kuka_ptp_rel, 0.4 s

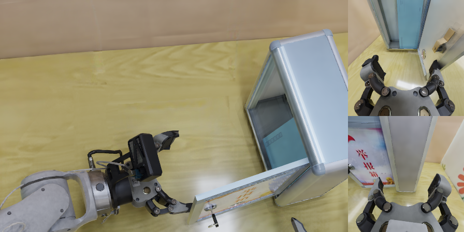R joints -128 -72 95 -113 -78 -9 -24, 326 -253 152, 97 24 0, 24 -97 0, 121. L joints 54 -60 -27 -75 63 -30 18, 398 -36 113, 25 -95 -16, -97 -26 1, 120. Camera 190 2 1023, 32 -1 -95, -3 -100 0

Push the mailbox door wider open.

L: PTP_REL {A1 -6.33, A2 -8.61, A3 -0.30, A4 7.04, A5 -1.35, A6 -5.30, A7 -9.00}
L: GRIP(120.3)
